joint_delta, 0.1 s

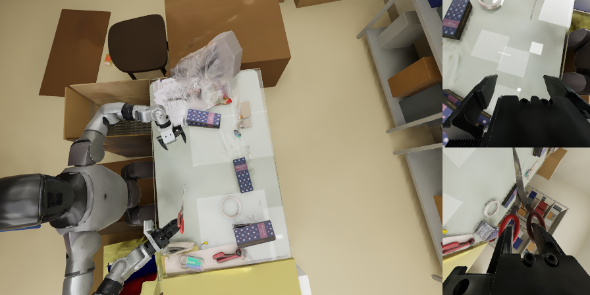R joints -53 -101 97 -48 -41 33 -17, 250 -134 188, 78 51 -37, 3 56 83, 31. L joints -15 66 -7 -4 -18 20 -72, 243 185 110, 15 -62 -77, -97 -26 2, 81. Camera 428 -10 933, 2 19 -98, 99 -12 0

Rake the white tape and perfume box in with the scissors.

R431671422548579622690469 L500500500500500500500501
